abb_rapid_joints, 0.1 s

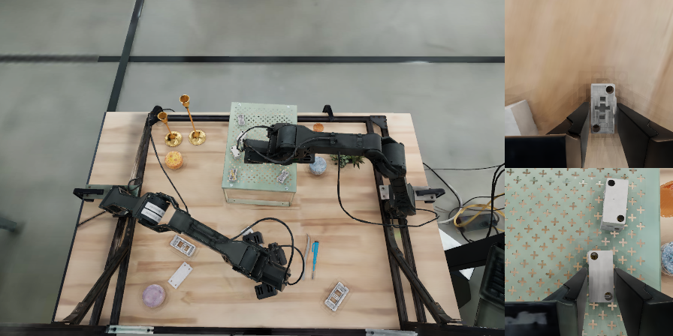R joints -7 119 112 -80 29 82, 131 -65 176, 48 0 -88, 0 -100 0, 20. L joints -25 140 113 -52 -11 -39, -185 -19 14, 10 -26 -96, -96 -26 -3, 20. Camera -310 10 1022, 42 1 -91, 1 -100 -1
T_ROB_R: MoveAbsJ [-6.6,119.2,112.0,-80.3,28.6,82.1], vmax, fine, tool0;
T_ROB_R: g_MoveTo 19.9;
T_ROB_L: MoveAbsJ [-24.8,140.4,112.8,-52.0,-10.9,-38.5], vmax, fine, tool0;
T_ROB_L: g_MoveTo 20.1;

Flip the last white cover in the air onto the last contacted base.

T_ROB_R: MoveAbsJ [-6.6,120.4,113.4,-81.7,28.8,82.1], vmax, fine, tool0;
T_ROB_R: g_MoveTo 0.0;
T_ROB_L: g_MoveTo 0.0;
